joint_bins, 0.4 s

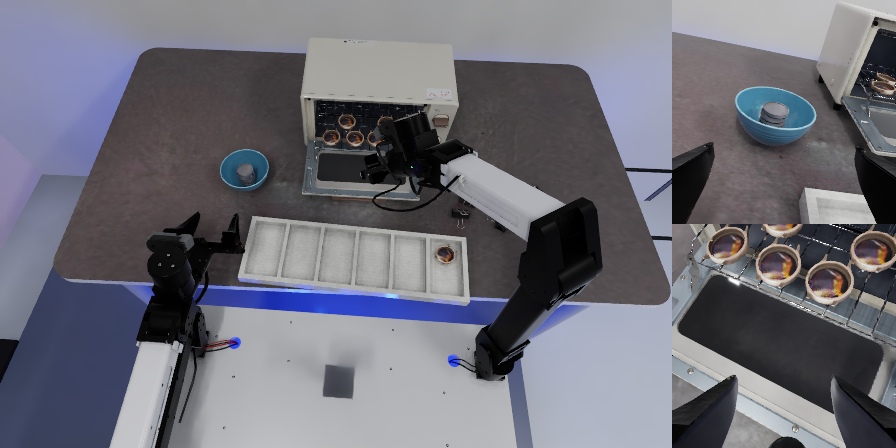R joints 31 96 72 -24 1 4, 397 -72 132, 56 34 -76, 45 -89 -6, 58. L joints 0 0 0 -10 8 -12, 235 278 119, 98 -14 -17, -10 -97 21, 88. Camera -175 11 857, 49 2 -87, 6 -100 2

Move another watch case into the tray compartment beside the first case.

131 176 176 147 108 97 169 128 128 128 128 128 128 255
